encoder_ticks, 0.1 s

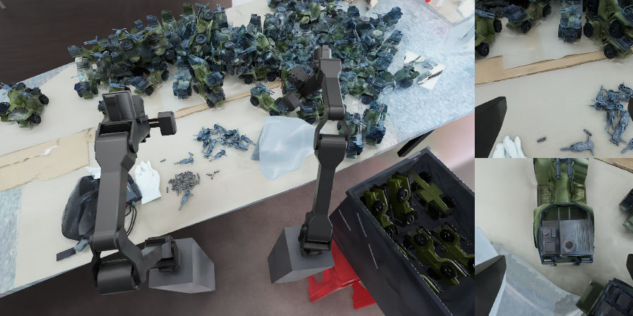R joints -11 135 131 -67 -25 -47, 533 -265 136, 38 35 -86, 65 -76 -3, 86. L joints 1 70 74 -44 1 0, 353 234 298, 78 0 -62, 1 -100 0, 86. Camera -137 2 882, 49 -3 -87, -10 -99 -2
1920,3589,3543,1287,1769,1512,86,2058,2840,2895,1553,2054,2052,86

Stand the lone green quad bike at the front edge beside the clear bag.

1928,3605,3542,1310,1774,1518,86,2058,2840,2895,1553,2054,2052,86
